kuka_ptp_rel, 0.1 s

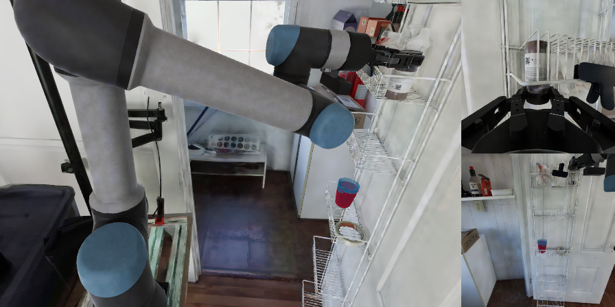R joints -166 -86 109 -197 -100 181, 604 248 522, 99 8 -10, -8 100 0, 42. Camera 204 -310 635, 4 85 -53, 100 -4 1

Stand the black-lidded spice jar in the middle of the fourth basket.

PTP_REL {A1 0.00, A2 -0.20, A3 -0.32, A4 0.38, A5 0.01, A6 0.02}
GRIP(20.3)
